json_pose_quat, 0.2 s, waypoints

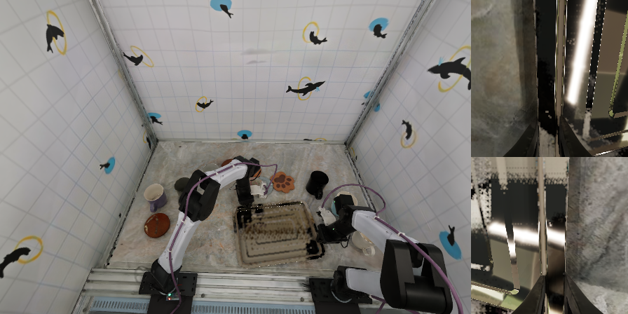R 174 -276 22, 2 26 -96, 15 -96 -26, 15. L 316 21 18, -25 -15 -96, -95 -15 28, 15. Camera -124 46 864, 66 3 -75, 4 -100 -1
{"right": {"position": [0.174, -0.276, 0.022], "rotation": [0.132, -0.989, -0.071, -0.022], "gripper": 0.015}, "left": {"position": [0.316, 0.021, 0.018], "rotation": [0.141, 0.757, -0.636, -0.049], "gripper": 0.015}}

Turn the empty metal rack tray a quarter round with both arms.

{"right": {"position": [0.179, -0.273, 0.026], "rotation": [0.136, -0.985, -0.105, -0.022], "gripper": 0.000}, "left": {"position": [0.307, 0.028, 0.024], "rotation": [0.139, 0.779, -0.610, -0.035], "gripper": 0.000}}
